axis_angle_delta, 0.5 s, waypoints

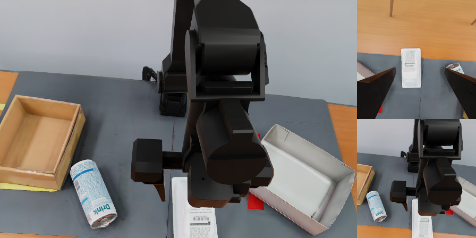R 303 37 188, 29 -1 -96, 7 -100 3, 86. Camera 492 -17 648, -58 4 -82, -6 99 9

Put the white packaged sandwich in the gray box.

position: -2.4 2.2 -8.9; rotation: -0.05 0.99 0.12 17.6
